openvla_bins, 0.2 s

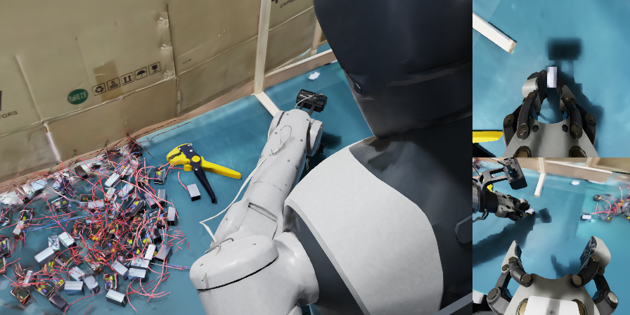R 358 -94 1358, -56 -8 83, 72 -53 44, 121. L 182 -29 1481, 22 9 97, 92 30 -24, 17. Camera 1171, 0 -62 -78

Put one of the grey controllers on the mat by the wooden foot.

128 128 128 128 128 128 255 129 131 131 128 128 128 0
